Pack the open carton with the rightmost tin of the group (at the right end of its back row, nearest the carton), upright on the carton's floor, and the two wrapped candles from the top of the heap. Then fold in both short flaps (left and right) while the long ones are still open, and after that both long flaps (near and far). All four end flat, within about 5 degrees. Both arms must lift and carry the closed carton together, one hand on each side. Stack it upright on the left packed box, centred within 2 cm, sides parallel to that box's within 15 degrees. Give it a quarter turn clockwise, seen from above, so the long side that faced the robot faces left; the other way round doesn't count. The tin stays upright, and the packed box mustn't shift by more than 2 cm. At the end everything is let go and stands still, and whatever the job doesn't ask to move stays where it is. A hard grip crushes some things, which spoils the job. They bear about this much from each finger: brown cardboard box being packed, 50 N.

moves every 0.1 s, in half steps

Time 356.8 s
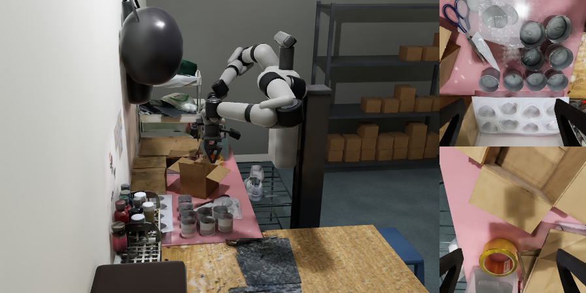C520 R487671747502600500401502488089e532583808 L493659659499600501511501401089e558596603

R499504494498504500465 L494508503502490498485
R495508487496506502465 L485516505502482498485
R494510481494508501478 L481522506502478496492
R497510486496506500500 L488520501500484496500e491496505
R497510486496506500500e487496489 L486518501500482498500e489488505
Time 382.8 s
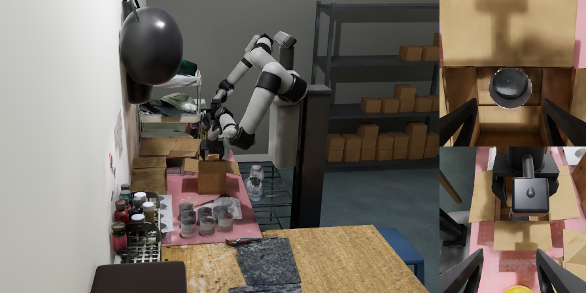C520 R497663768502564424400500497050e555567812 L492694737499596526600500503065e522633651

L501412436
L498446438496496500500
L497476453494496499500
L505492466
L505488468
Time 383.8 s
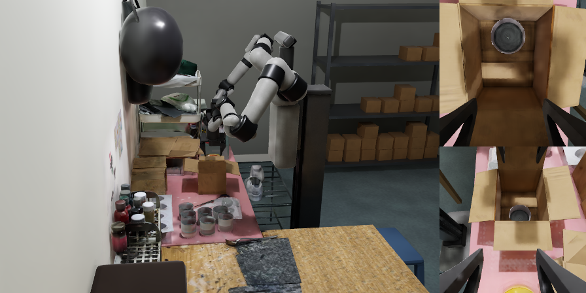C520 R497663768502564424400500497050e555567812 L494678719500597523600499503065e523619635

L499490472498500502500
L502490466
L503490468
L505492468498498498500
L503492468
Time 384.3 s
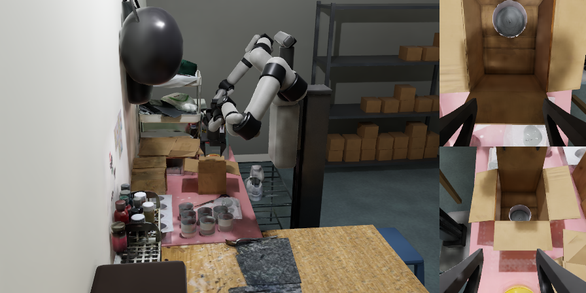C520 R497663768502564424400500497050e555567812 L494677712499598522600500503065e525615629

L503490468e508464477
L503492474498500500500e504464482
L497496472
L503500472496500502500
L511504467
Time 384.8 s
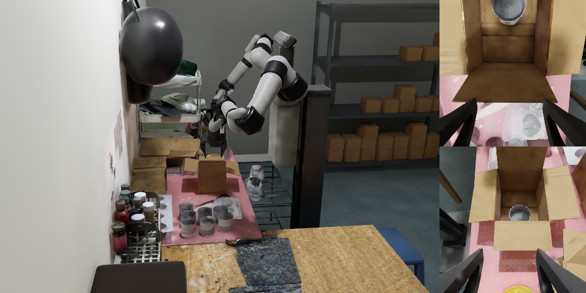C520 R497663768502564424400500497050e555567812 L495675705499598520600500503065e528609625

L511504469
L509504467496500500500
L507506467e512464483
L507504469e512460485
L505502472
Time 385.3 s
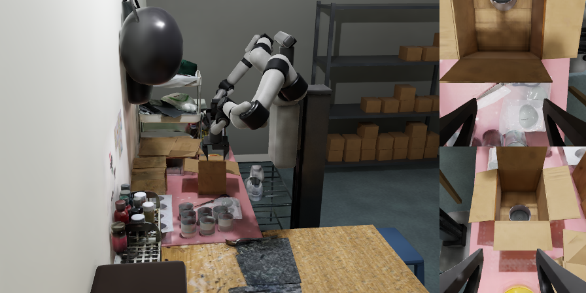C520 R497663768502564424400500497050e555567812 L497676700500598520600500502065e531603621

L505508470494498499500
L513514473
L513514473
L509514469496500502500
L511516471e509474493
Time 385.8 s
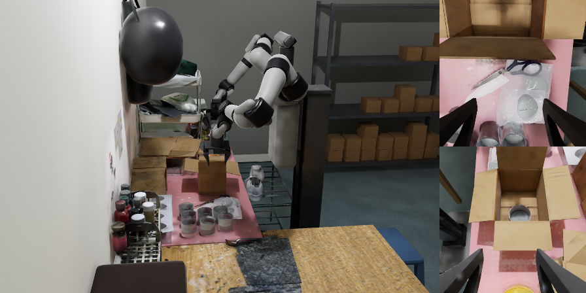C520 R497663768502564424400500497050e555567812 L499680693500599516600500503065e535600618

L513514475496500500500e509474495
L505512468
L503510474
L509514475496498500500
L508518477
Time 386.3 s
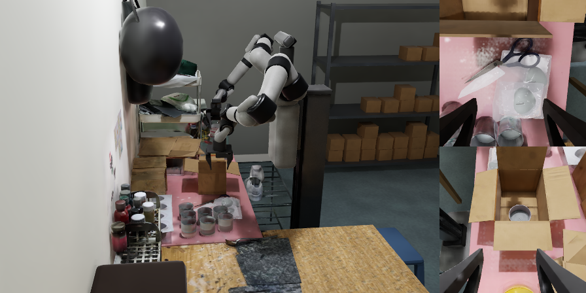C520 R497663768502564424400500497050e555567812 L501682688500599514600500503065e537596616

L513520475496500500500
L511520473e506484499
L513520475496500500500e504484500
L507518473494498501500
L507518475
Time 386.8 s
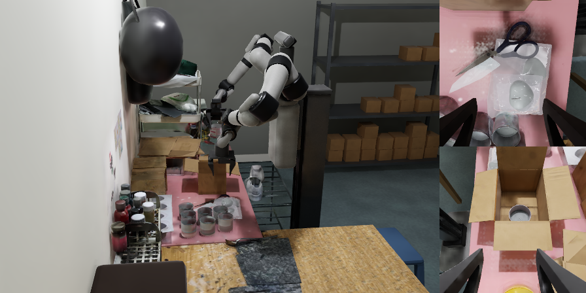C520 R497663768502564424400500497050e555567812 L503687683499599511600500502065e538594616

L510516479
L510516477496498500500
L510520477
L513522475496500498500
L515522473e504490498
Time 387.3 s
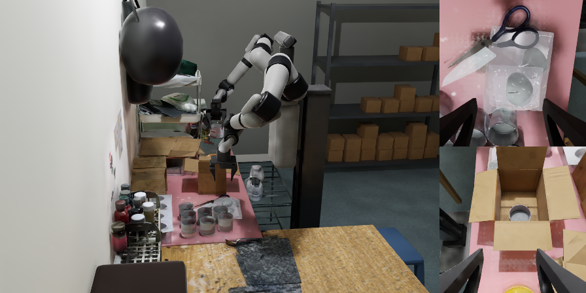C520 R497663768502564424400500497050e555567812 L505691678500600509600500502065e540594615

L515520475496500500500
L511518473
L506516477496498502500
L508516477
L508518485
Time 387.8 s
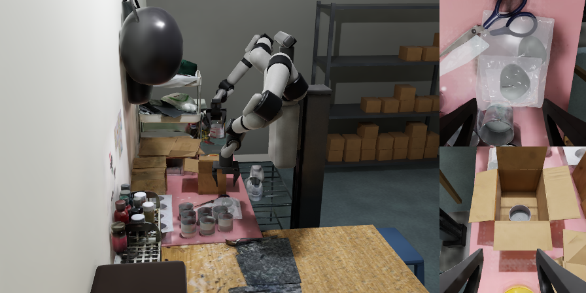C520 R497663768502564424400500497050e555567812 L507695673499600507600501503065e541593614

L507522489
L507522491
L507520495
L504518496498500498500
L506516497
